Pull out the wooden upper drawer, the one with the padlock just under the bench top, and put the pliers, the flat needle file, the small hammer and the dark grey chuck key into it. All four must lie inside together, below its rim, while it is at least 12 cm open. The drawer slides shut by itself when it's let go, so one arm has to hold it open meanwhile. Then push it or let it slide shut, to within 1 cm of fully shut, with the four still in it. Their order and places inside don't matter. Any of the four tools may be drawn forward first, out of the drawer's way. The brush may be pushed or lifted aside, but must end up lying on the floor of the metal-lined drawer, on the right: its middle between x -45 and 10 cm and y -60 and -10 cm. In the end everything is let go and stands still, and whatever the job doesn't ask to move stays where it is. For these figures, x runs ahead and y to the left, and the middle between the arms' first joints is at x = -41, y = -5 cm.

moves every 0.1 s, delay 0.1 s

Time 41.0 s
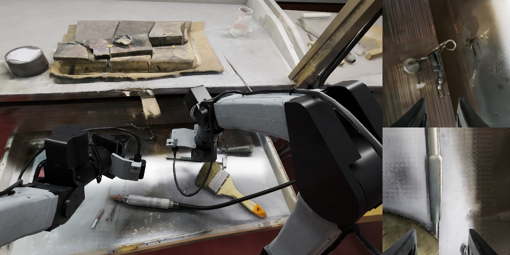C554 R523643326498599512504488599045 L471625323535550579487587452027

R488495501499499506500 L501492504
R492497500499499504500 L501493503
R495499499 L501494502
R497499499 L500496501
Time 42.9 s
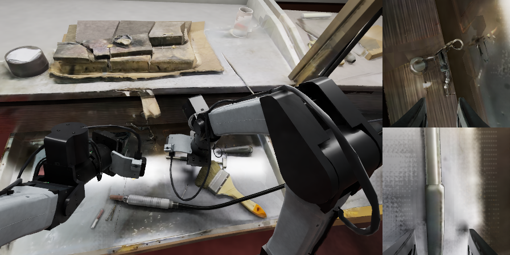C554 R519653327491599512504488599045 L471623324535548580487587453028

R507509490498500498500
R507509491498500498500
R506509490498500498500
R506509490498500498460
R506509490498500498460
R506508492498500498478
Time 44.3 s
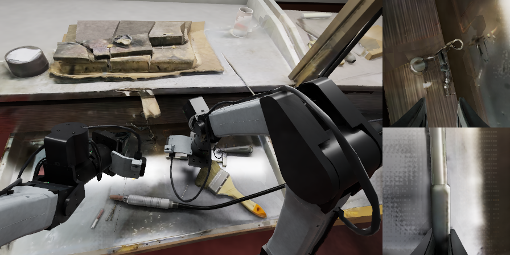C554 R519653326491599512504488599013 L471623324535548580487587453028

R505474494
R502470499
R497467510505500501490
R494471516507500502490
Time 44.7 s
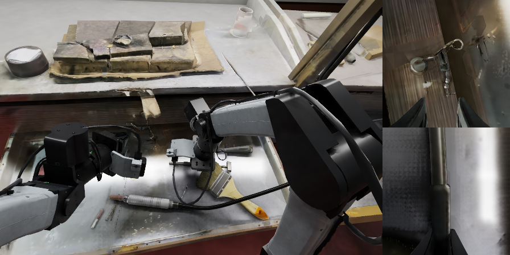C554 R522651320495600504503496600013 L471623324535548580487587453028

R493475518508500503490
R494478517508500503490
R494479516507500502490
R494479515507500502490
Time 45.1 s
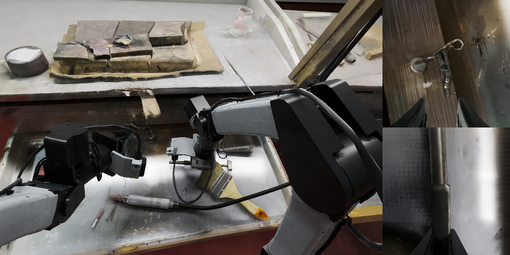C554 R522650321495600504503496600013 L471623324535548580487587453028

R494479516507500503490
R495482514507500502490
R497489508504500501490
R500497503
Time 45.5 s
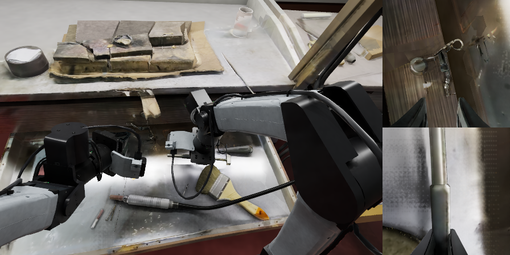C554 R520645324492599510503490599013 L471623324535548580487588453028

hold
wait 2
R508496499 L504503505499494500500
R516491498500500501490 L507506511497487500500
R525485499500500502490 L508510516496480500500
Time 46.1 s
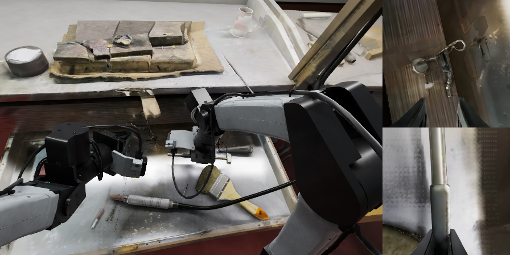C554 R521644324492599510503490599013 L473622325535548581487588454028

R529482498500499503490 L504514517495474501500
R527486494499498503490 L499515517497472501500
R521491491498497503490 L495514517498471501500
R517493489497496503490 L492515517499472500500
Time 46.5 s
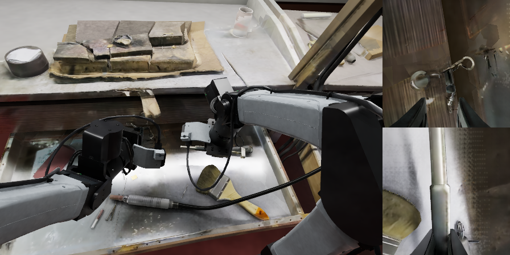C554 R531637327492599514505487599013 L479625330521550584494587450028

R517494488496497503490 L492513517501474500500
R516493489496497504490 L492513516502477500500
R515491492497497504490 L493513516502480500500
R512489494498497504490 L492513516501484500500
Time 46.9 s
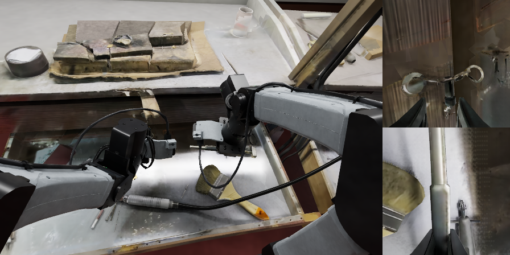C554 R538633325491599511504490599013 L480628337504549587503587451028

R510487497500497504490 L492513516501487501500
R507484501501497504490 L493511512501490501500
R506483503501497504490 L493510508500493501500
R504482503501498504490 L494507504500495500500
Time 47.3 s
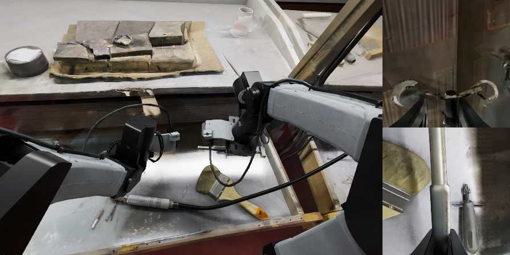C554 R543629323490599509502492600013 L480631342496548588508588453028

R503483503500498504490 L494506502500495500500
R501481503500498504490 L494506501499496501500
R499481504501498503490 L494505500499496501500
R496480505501498503490 L494505500499496501500
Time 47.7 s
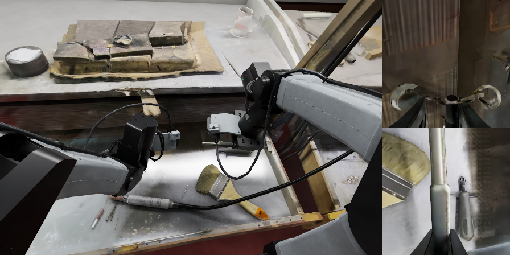C554 R545623324490599508501492600013 L480632343496547588508588453028

R495479505501498503490 L495505500499496501500
R493478506501498502490 L495505500499496501472
R492479506 L495504499499497501472
R490481506500498502490 L496496502502497500490
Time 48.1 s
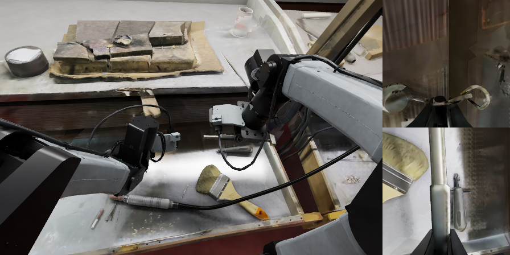C554 R545616325490599508499492600013 L480634342495550587508587451011

R489484506 L497497501502498500489
R487487506498498501490 L498497501502498500489
R486491506497498500490 L498497501
R483491508497498500490 L500496487
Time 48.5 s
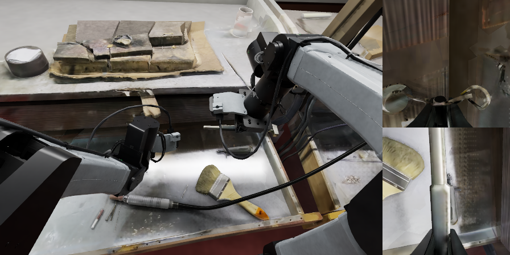C554 R543608327489599509497490600013 L480634342494549587508587451011

R480489510497498499490 L503495473
R482493510497499499490 L502495459
R485499509497500499490 L503494448
R490505505496501499490 L503494451
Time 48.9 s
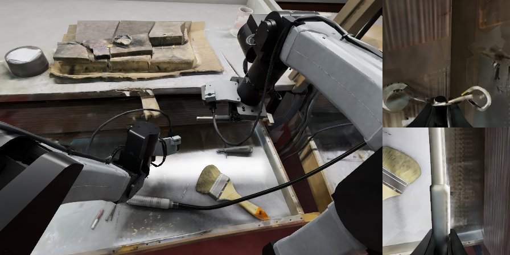C554 R538602330490599509494491599013 L481634338494547588509588453011

R490507504497501499490 L503493451
R489508504497501499490 L503493452
R489508504497501499490 L502493455
R489510503496501499490 L503493451
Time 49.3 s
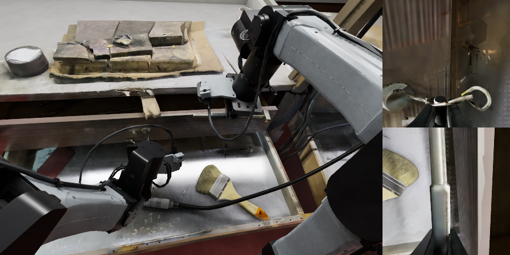C554 R536602332490599508493491599013 L483633325493548588509588453011

R490512503496501498490 L504492450
R490512502497501499490 L503492454
R490513502497501499490 L503492452
R490515501497501499490 L503491452
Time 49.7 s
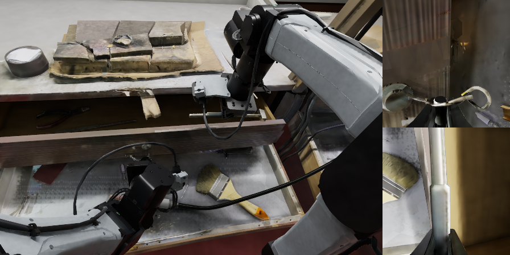C554 R533602332491599507493492599013 L485632312492549587509587452011

R490516501496501499490 L502491457
R489520500496501499490 L502491456
R489524500497501499490 L503491455
R487534495496501500490 L502490459
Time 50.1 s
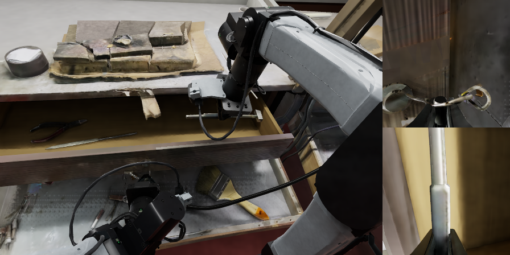C554 R531604333492599507492492599013 L487631299492550586509587451011

R487547487494501499490 L501490463503500500490
R488554480492502499490 L499491475504500499490
R489552479493502500490 L498491483504500499490
R492542481494503500490 L497492489503500500490
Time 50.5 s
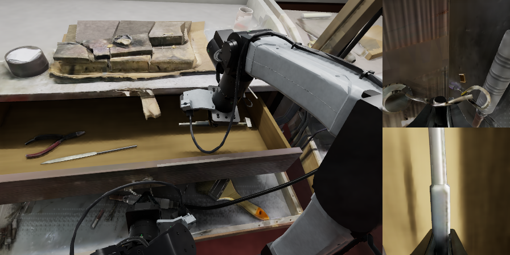C554 R527615332491599508492492599013 L489630289492550586508587451011

R494536483494503500490 L497492492503500500490
R494532485495502500490 L496492494503500500490
R495531486495502500490 L496492496503500500490
R496528486495501500490 L496492496503500500490
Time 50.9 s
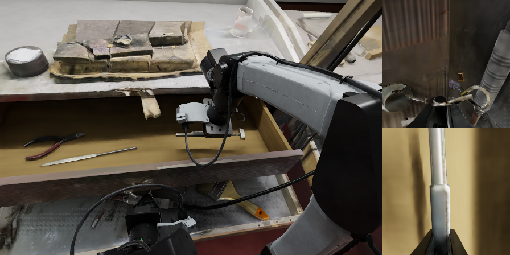C554 R526623330491599507493492599013 L489630288492550586508587451011

R497526488494501500490 L496492496503500500490
R497525488494501500490 L496492496503500500490
R497526489494501500490 L496492496503500500490
R498527487494501500490 L496492496503500500490
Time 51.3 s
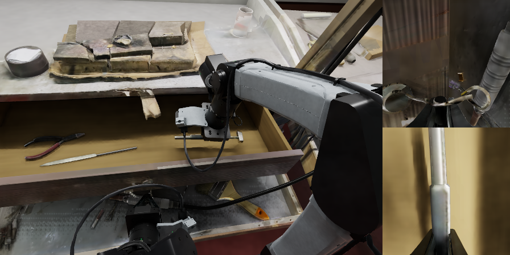C554 R525626330491599508494491599013 L489630288492550586509587451011

R498526487494501500490 L496492496503500500490
R498525487493501500490 L496492496503500500490
R498524488493501500490 L496492496503500500490
R498523487494501500490 L496492496503500500490
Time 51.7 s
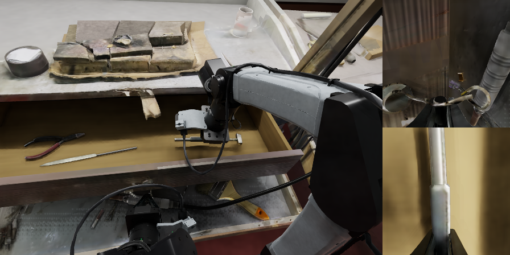C554 R525629330491599508494491599013 L489630288492550586509587451011

R498520487494501500490 L496492496503500500490
R498518487494500500490 L496492496503500500490
R497517488494500500490 L496492496503500500490
R497517488494500500490 L496492496503500500490
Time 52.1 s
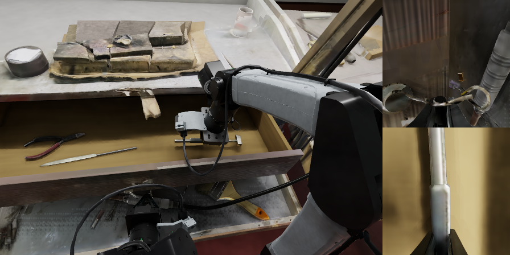C554 R525630330491599508494492599013 L489630288492550586509587451011

R497517488494500500490 L496492496503500500490
R498514489495501500490 L496492496503500500490
R498508493497501501490 L496492496503500500490
R498503497 L496492496503500500490
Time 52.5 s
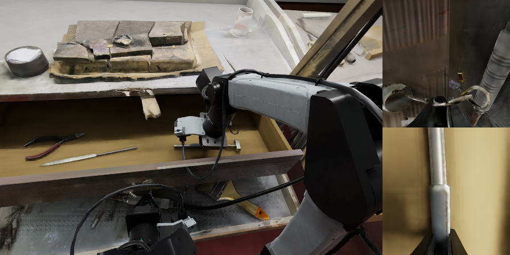C554 R525633327492600503494496600013 L489630288492550586509587451011

L496492496503500500490
L496492496503500500490
L496492496503500500490
L496492496503500500490
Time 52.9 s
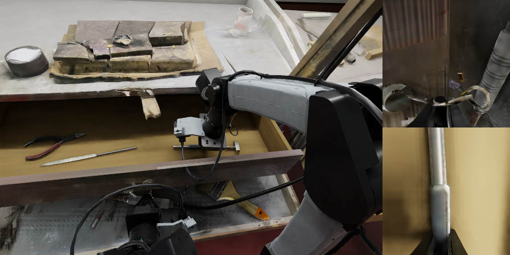C554 R525634327491600503495497600013 L489630288492550586509587451011

L496492496503500500490
R500500500500500499516 L496492496503500500490
R500500500500500499516 L496492496503500500490
R501500501500500499512 L496492496503500500490
L496492496503500500490
L496492496503500500490
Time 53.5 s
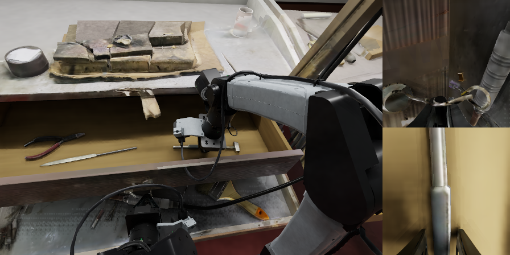C554 R524634326491600503494497600027 L489630288492550586509587451011

R502500501 L496492496503500500490
R501495501 L496492496503500500490
R501489501 L496492496503500500490
R502474504 L496492497503500500490
R501460508 L496492499503500500490
R499463513505500502500 L496492499503500500490
R504459516507500503500 L495493504503500500490
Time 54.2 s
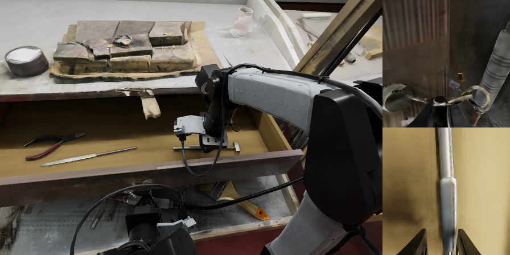C554 R525629325493600498494502600027 L489630288492550586509587451011

R509453515507500503500 L494493509503500500490
R511445518509499503500 L494494512
R517443518510499504500 L493495520
R522445515510499504500 L492495527
